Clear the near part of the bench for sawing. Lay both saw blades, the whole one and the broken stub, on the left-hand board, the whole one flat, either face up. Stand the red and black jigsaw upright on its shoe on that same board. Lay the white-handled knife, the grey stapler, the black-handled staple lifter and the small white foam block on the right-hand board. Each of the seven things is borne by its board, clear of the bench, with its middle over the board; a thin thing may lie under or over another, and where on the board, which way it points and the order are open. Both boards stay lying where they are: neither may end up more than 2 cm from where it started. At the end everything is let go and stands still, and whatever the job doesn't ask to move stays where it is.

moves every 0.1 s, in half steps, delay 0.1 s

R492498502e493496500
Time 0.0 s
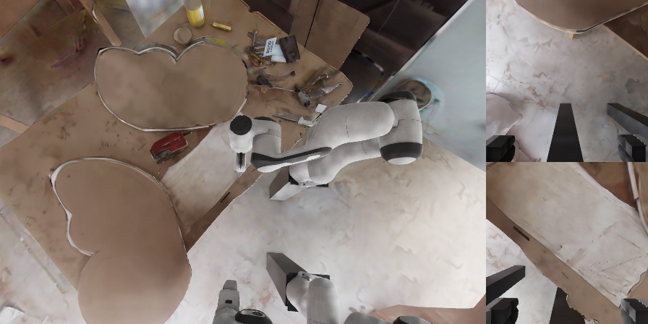C575 R498749325500600499504501600078e612664318 L485750177501600501508499600079e600663167

R471492506499496502500e471488502
R439484513501490503500e439476501
R408482522501488503500e405468504
R383486529501486503500e380468506
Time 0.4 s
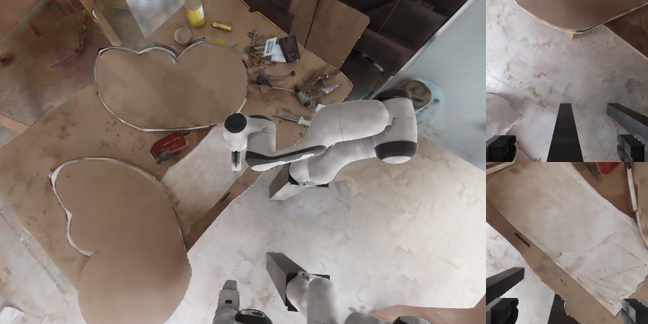C575 R489747326498600499500501600078e604661319 L485750177501600501508499600078e600663167

R365492536501482503500e363476512
R354504544500480504500e351488517
R345516550501480505500e344502520
R345532555501480505500e344518524
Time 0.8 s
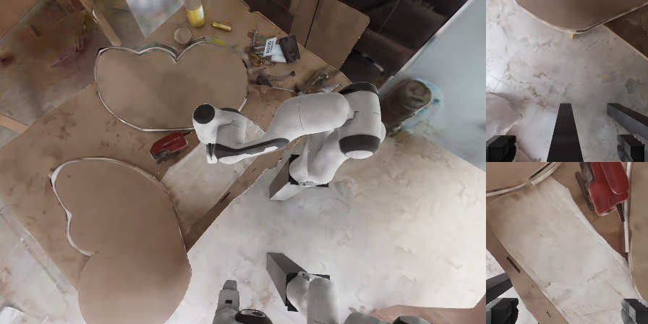C575 R461746334494600500486500599078e577658321 L485750177501600501508499600078e600663167

R350548558502478504500e348534526
R361558559502480504500e358546528
R377564555502482504500e376554529
R397564548502484504500e398556528
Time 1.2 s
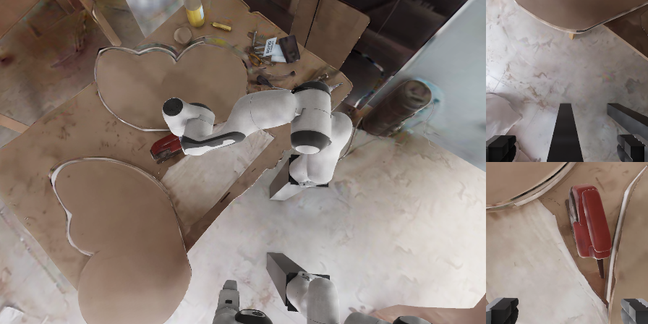C575 R431757347491600501471497596078e546665327 L485750177501600501508499600078e600663167

R420558541502486504500e420552522
R441546533502490504500e443542518
R467526520e468524511
R489508507e491508504
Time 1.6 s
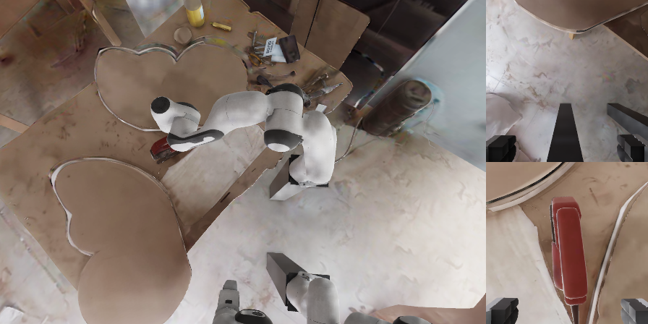C575 R416769355488599501463494593078e531674331 L485750177501600501508499600078e600663167

R498498499
hold
hold
hold
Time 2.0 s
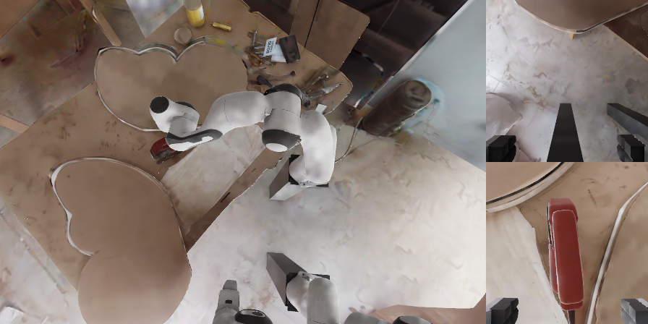C575 R415769355488599501463494593078e529676332 L485750177501600501508499600078e600663167

R474506489495494504484
R448510478489490510484
R433522477486490512500
R438526482487492511505
R453534486490494508500
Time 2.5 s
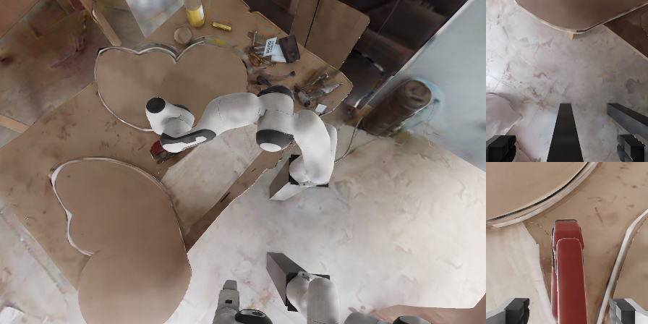C575 R405772351482598493458498591061e524680333 L485750177501600501508499600078e600663167

R461542487492494505500
R481554493
R490554501
R499536502
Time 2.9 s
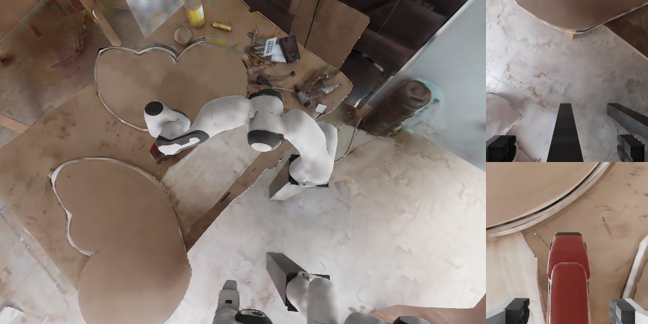C575 R399781349479597488455501589061e518687335 L485750177501600501508499600078e600663167

R498522499
R500512500
R499512502
R499508502501500503460
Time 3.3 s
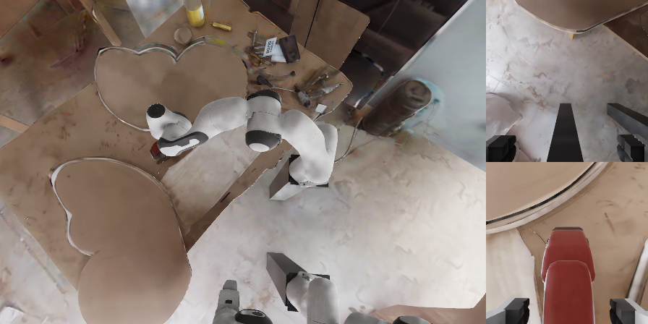C575 R399786349479597489455501589061e516689336 L485750177501600501508499600078e600663167

R500502500499500502460
R500500500500500500460
R501500503500500500469
R501500503500500500469
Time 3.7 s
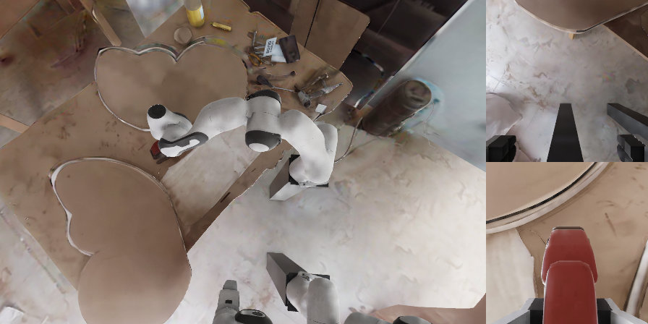C575 R399786349479597488454501589032e516690336 L485750177501600501508499600078e600663167

R501500503500500500469
R501490503
R501480503
R498444499
R497410494
R489390475
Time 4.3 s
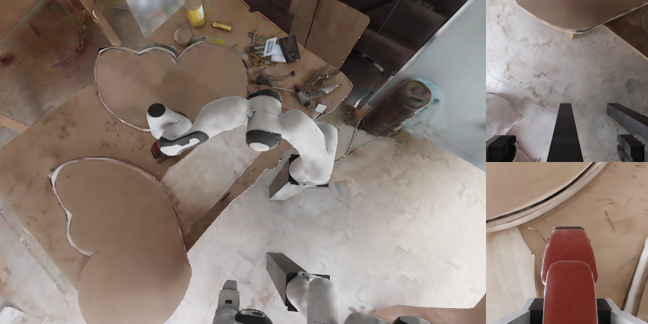C575 R400783349480597488455501589032e517688335 L485750177501600501508499600078e600663167

R487398460
R490448469
R493478489
R496488507
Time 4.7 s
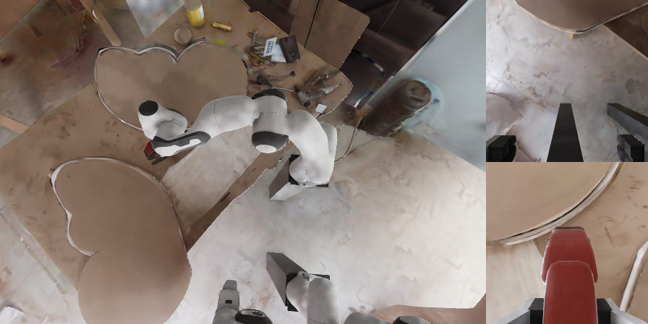C575 R399770343480597488454502589032e521684333 L485750177501600501508499600078e600663167

R492482505
R491474495
R492476493
R497484498
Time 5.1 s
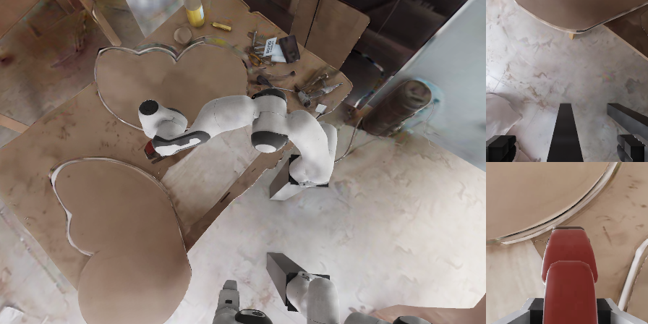C575 R398769344479597488454501589032e521684333 L485750177501600501508499600078e600663167

R501496503
hold
R498496499
R498496499
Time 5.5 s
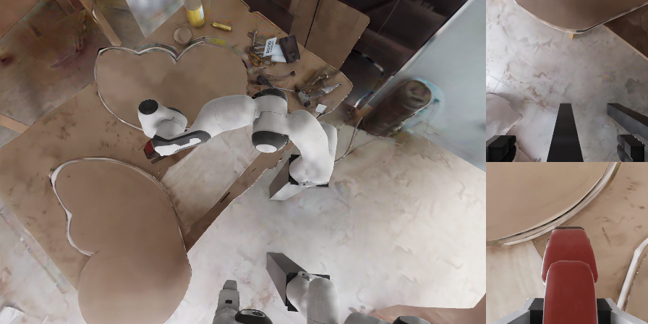C575 R398768344479597488455501589032e521683333 L485750177501600501508499600078e600663167

hold
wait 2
R485500470e492508490
R452500393499494502490e468528463
R417502291496486502490e445556424
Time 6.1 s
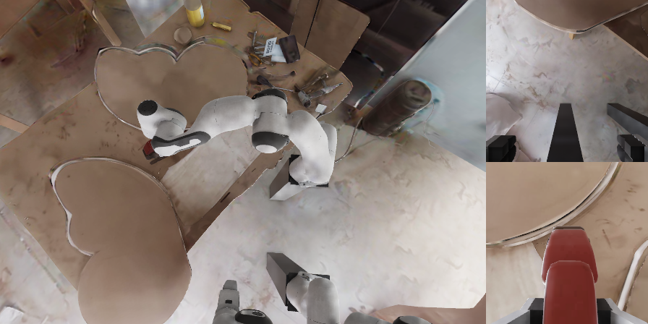C575 R396768340479597488453500589032e519685330 L485750177501600501508499600078e600663167

R412504209496482502490e435580390
R439506197497482501490e448584379
R474506253500486500490e468574397
R491504358500492500490e484550437
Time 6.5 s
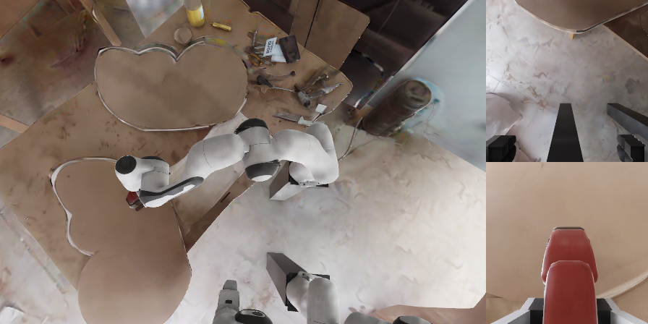C575 R383769280479596483442502581032e510697311 L485750177501600501508499600078e600663167

R495502462e493520480
R495502520
R497500521
hold
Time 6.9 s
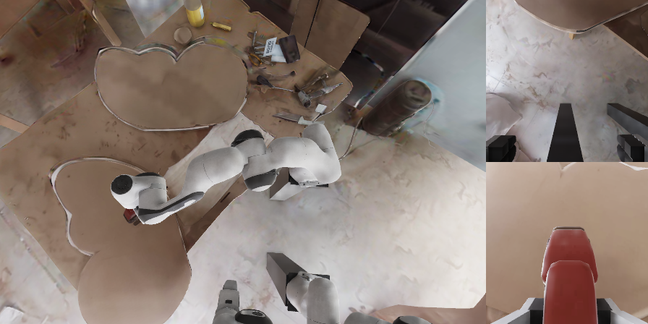C575 R382769270479596483440501580032e508703304 L485750177501600501508499600078e600663167

R503502488
hold
R498502508
hold
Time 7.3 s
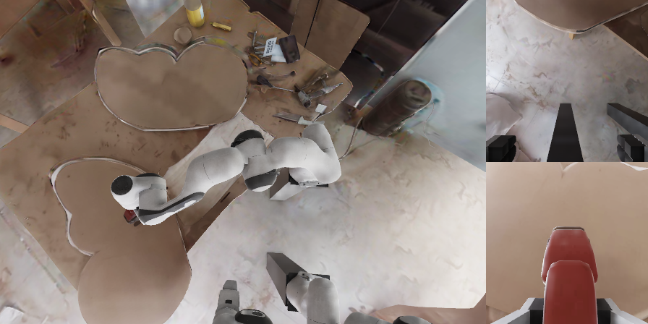C575 R382769269479596482440501580032e508703304 L485750177501600501508499600078e600663167

R501500494
R501500494
hold
R498500503
